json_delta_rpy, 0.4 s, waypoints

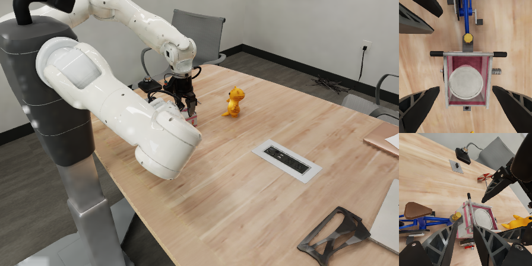R 341 -84 129, 57 61 -55, 80 -29 52, 22. L 439 -56 117, 3 0 -100, 17 99 1, 79. Camera -241 -856 752, 56 59 -58, 72 -69 0

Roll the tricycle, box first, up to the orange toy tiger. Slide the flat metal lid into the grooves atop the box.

{"right": {"position": {"x": 8.1, "y": 3.6, "z": 4.9}, "rotation": {"roll": -3.3, "pitch": -1.6, "yaw": 1.0}, "grip": 0.30}, "left": {"position": {"x": 13.4, "y": 87.3, "z": 30.4}, "rotation": {"roll": 0.1, "pitch": 0.5, "yaw": -21.6}}}
